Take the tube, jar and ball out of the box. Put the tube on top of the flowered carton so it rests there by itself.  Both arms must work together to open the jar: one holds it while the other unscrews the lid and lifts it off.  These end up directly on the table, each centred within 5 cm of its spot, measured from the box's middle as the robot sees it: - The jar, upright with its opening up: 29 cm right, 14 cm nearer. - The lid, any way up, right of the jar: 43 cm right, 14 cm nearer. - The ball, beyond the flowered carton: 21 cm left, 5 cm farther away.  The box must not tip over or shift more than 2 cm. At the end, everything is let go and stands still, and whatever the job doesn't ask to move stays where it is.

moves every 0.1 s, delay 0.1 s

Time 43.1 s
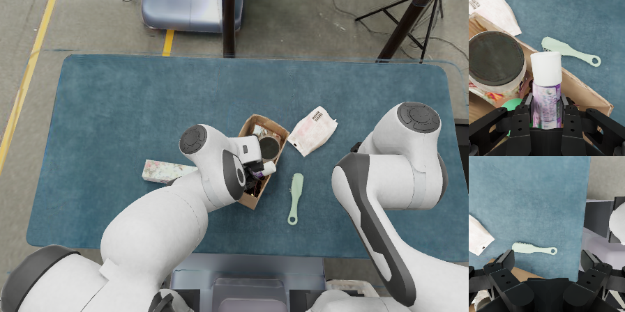C570 R576718311499600494498494400085e576628198 L517750329543590506514500401030e457621242

L504449499500501502490
L500440497501501504490
L495442494501501504490
L480444494501502506490
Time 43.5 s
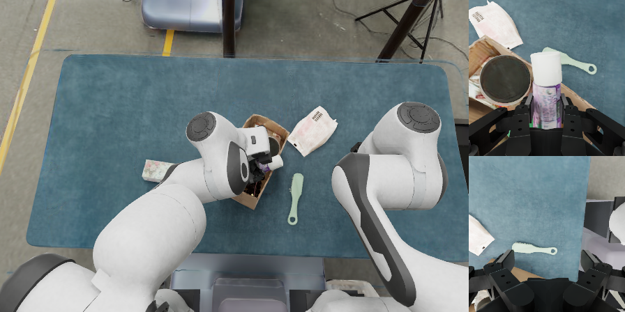C570 R576718311499600494498494400085e576628198 L521741331542591504513499401030e456621239

L467448494501503508490
L459454496501503509490
L451465498501503509490
L445476498501502509490
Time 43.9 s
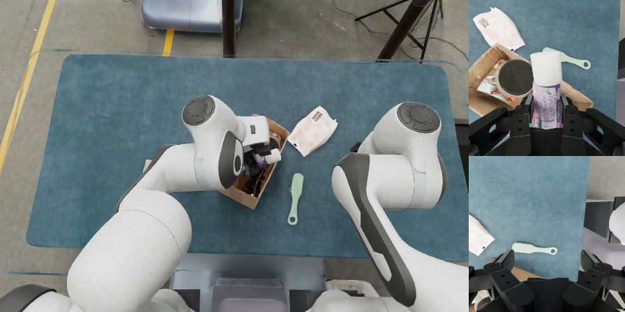C570 R576718311499600494498494400085e576628198 L515728332537593503507500400030e453620231

L440486498501502509490
L451490496501502507490
R494501503501501500500 L450492495501503507490
R488502507502503500500 L448494495501504507490
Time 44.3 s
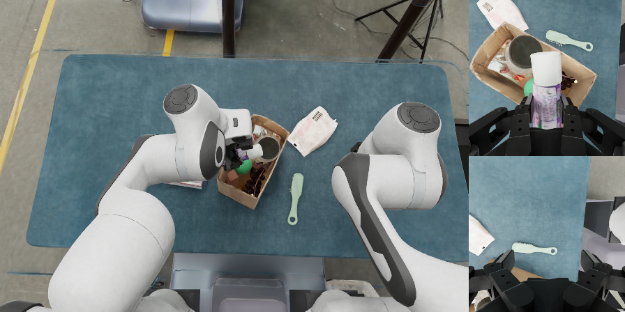C570 R576718312499600494498494400085e576628198 L504727334533594502506500400030e451620229

R483503510503504500500 L443494495501504508490
R483504508502503501500 L452493494501503507490
R473507512503505502500 L450493493501503507490
R465510517504507502500 L449493493502504507490
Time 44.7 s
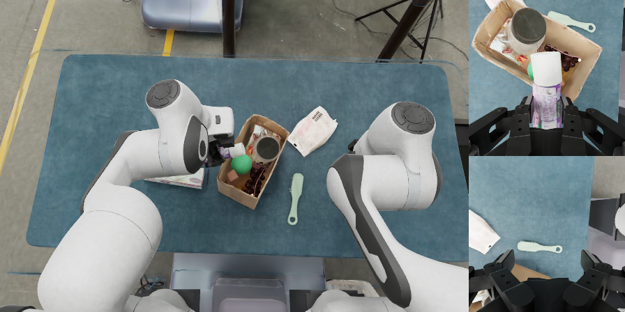C570 R573717314500600497496497400085e576628198 L492728336529596501503500400030e451620229

R457513521505509502500 L444494494502504508490
R464514516503507502500 L453493492501503507490
R463516517502507502500 L453498492501503507490
R462516519503508502500 L453503492501504508490
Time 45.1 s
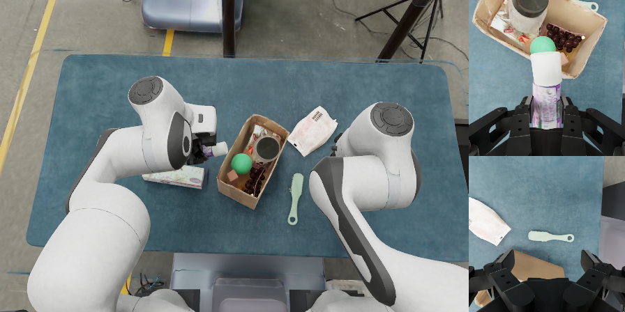C570 R563718319499600504489504401085e575627200 L481729338524597501500501400030e450620229

R458515523504509503500 L448508493501505509490
R464513519503508502500 L456507492500504508490
R462513520503508503500 L459516493500504508490
R460512522503509503500 L463524495500504509490
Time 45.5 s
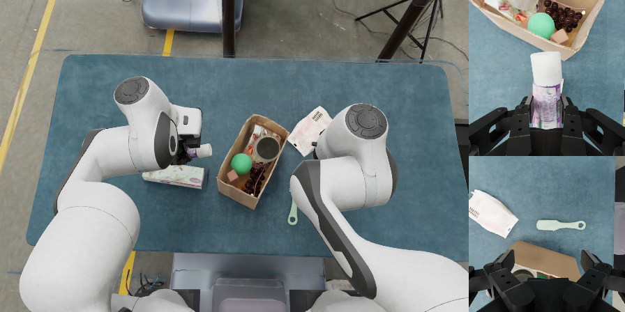C570 R554721325499599510482510402085e574625205 L470732338520598500496501400030e449620230

R455512526504509503500 L463532496501505510490
R462511521503507503500 L469528497501504508490
R462516522503508503500 L474532497501504508490
R463519524503509503500 L479536497501504508490
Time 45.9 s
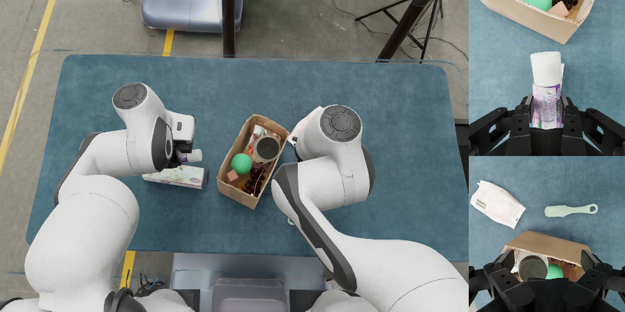C570 R544722331499599517474516405085e572623210 L463740338514599499492500400030e450620236

R460523526504510503500 L481541496502505509490
R469520521502508502500 L484531495502504508490
R476523521502507502500 L487530495501504507490
R484523521502506501500 L490526496501504507490
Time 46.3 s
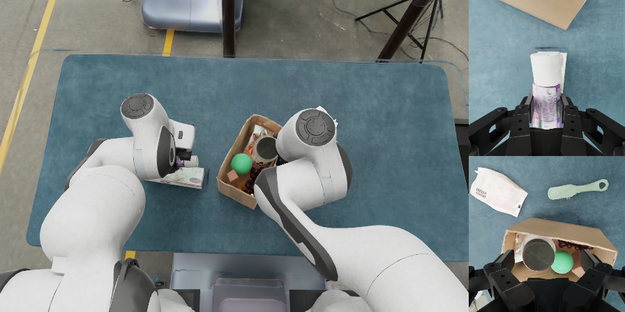C570 R533727336498598522466520408085e569622218 L460752339509600498489499401030e451621244

R488522521503506500500 L492524497502504506490
R489522518502505499500 L493522497502503506490
R490519516502505499500 L493519496502503506490
R492515513501503500500 L493511496502502505490
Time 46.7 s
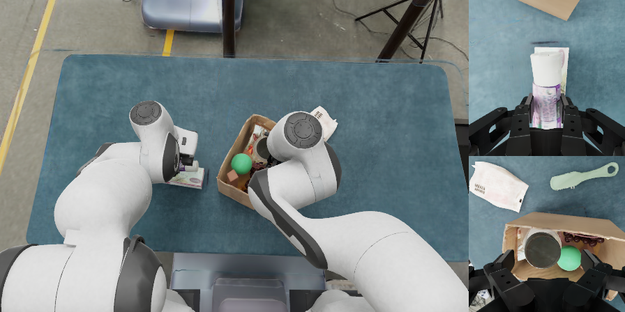C570 R530732340498597526461523411085e568621224 L459761339505600498486499401030e452622251

R494514512501503500500 L493506496502501504490
R496513511 L494503496502500504490
R496513510501503499500 L494502497502500504490
R495514510 L494502497502500504490
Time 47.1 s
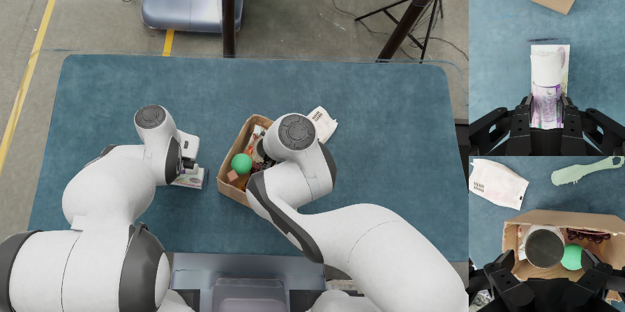C570 R528734342498596528459524412085e567621228 L459766338504600498484498401030e452623256

R495515510500502500500 L494503497502500504490
R495515510500502500500 L495504497502500504490
R496513509 L495502497502500504490
R497511508 L495499497503499503490
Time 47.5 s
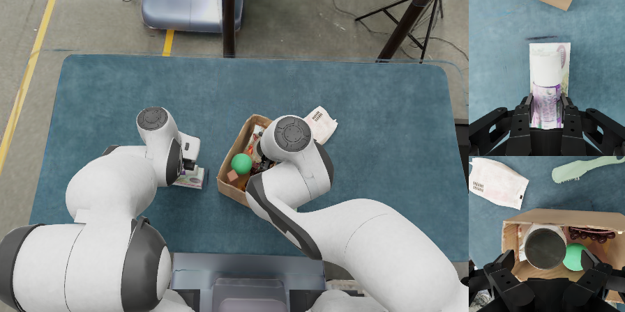C570 R528736343499596529457526413085e566621231 L458768338503600497483498401030e453624258

R497508506 L495496497503499503490
R497506506 L495494497503499503490
R498506505 L495493496502499503490
R498506505 L495493496502499503490
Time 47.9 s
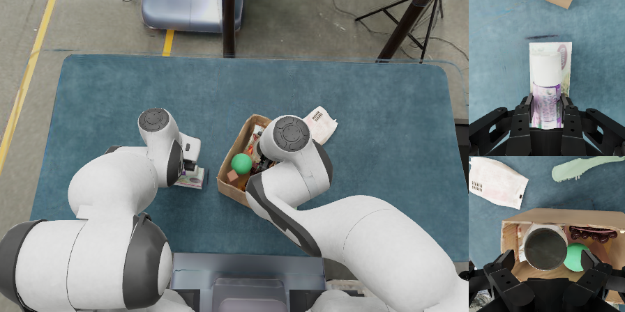C570 R527737344499596529456526414085e566621233 L458769339502600498483498401030e453624259

R498506504 L496493496
R498505504 L497493496
R499503502 L498493496
L498493496
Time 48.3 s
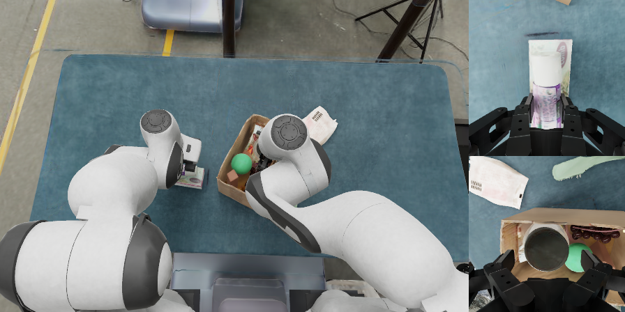C570 R527739345499596528456525414085e566621235 L458769338500600499484499401030e453624258

L499494497
R501498499 L499496498
R501498499
R501498499
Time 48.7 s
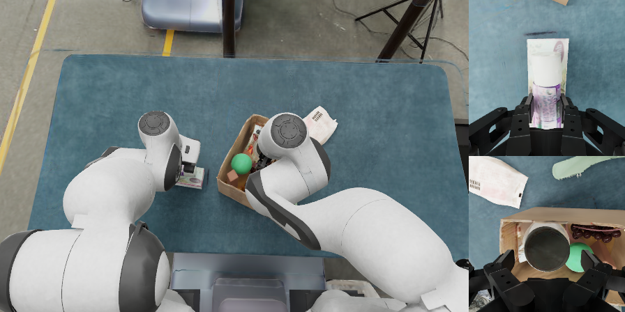C570 R527739345499596528456525414085e566621236 L457767337500600500484500401030e452623256

R501498499 L501502501
R501498499 L501502501
R501498499 L500502501
R501498499 L500502501
R501498499 L500502501
R501498499 L500502501
R501498499 L500502501
R501498499 L500502501
R501499498 L500502502
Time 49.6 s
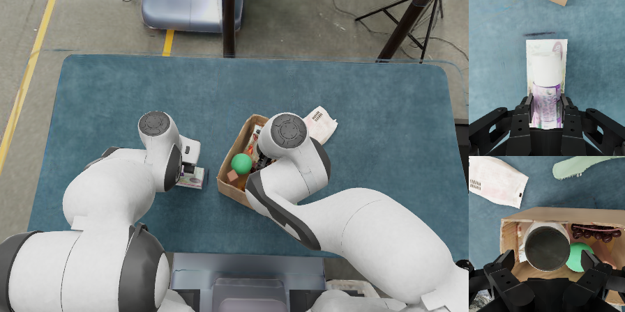C570 R527739345499596528456525414085e566621236 L457767337500600500484500401030e452623255

R501500498 L500502502
R501501498 L500502502
R501501498 L500502503
R501501498 L500502503
R501501498 L500501503
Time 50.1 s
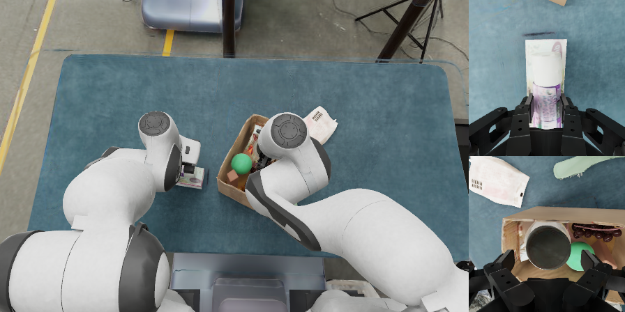C570 R527738346499596529456525414085e566621235 L457767337500600500484500401030e452623255

R501501498
R501501498
R501501498
R501501498
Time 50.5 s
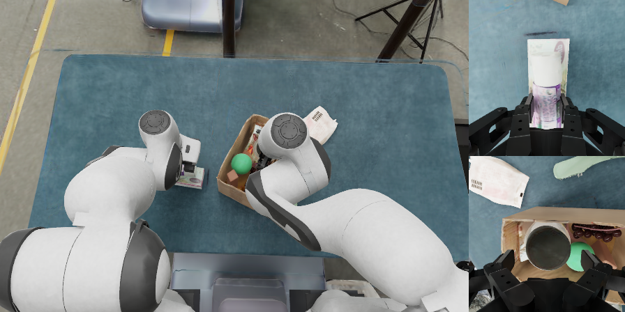C570 R527739345499596528456525414085e566621235 L457768338499600500484499401030e452623256

hold
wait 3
R500505502
R501511505
R500515506
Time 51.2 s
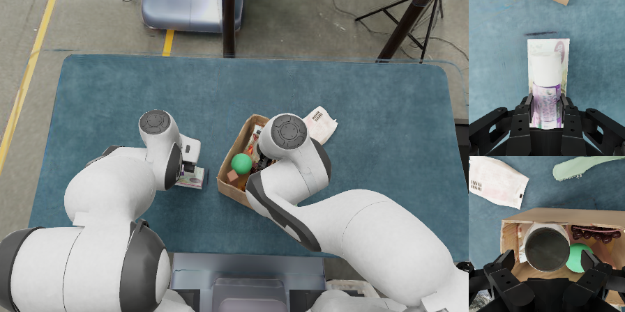C570 R527739345500596528457526414085e566621235 L457768338499600499484499401030e452623256

R500518509
R498520510
R496522511
R495519510500501503500 L499504499
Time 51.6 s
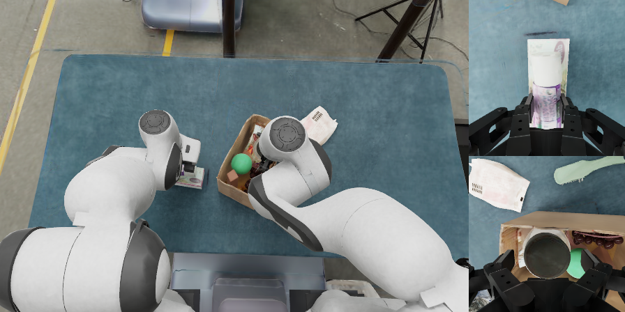C570 R528741345502596529457527414085e566621237 L457768338499600499484499401030e452623256

R494515509500501503500 L497509499
R494510509500500503500 L497513499
R495507508500500503500 L497516499
R495506508 L498514500
